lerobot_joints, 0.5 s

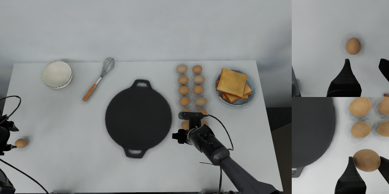R joints 24 82 -41 -7 41 33, 246 -209 82, 20 1 -98, -6 -100 -2, 47. L joints 40 98 -63 -5 58 -52, 250 487 94, 4 -3 -100, 100 5 4, 59. Camera 67 -48 985, 36 1 -93, -2 -100 -1
{"right_j1.pos": 23.9, "right_j2.pos": 82.2, "right_j3.pos": -41.2, "right_j4.pos": -7.4, "right_j5.pos": 41.4, "right_j6.pos": 32.7, "right_grip.pos": 47, "left_j1.pos": 40.2, "left_j2.pos": 97.9, "left_j3.pos": -63.1, "left_j4.pos": -4.6, "left_j5.pos": 58.3, "left_j6.pos": -52.0, "left_grip.pos": 59}

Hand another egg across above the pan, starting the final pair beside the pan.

{"right_j1.pos": 23.5, "right_j2.pos": 83.4, "right_j3.pos": -39.0, "right_j4.pos": -10.3, "right_j5.pos": 37.2, "right_j6.pos": 32.2, "right_grip.pos": 43, "left_j1.pos": 40.2, "left_j2.pos": 101.8, "left_j3.pos": -62.6, "left_j4.pos": -1.9, "left_j5.pos": 56.0, "left_j6.pos": -54.8, "left_grip.pos": 59}
